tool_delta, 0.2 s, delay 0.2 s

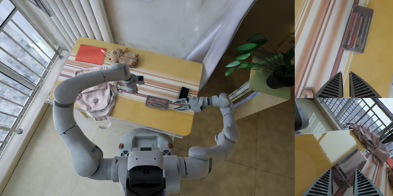R 219 1184 354, -88 47 3, -32 -64 69, 48. L -69 1117 441, 19 98 1, 6 -1 -100, 16. Camera 1277, 1 94 33, 100 -1 0

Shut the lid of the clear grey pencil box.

done
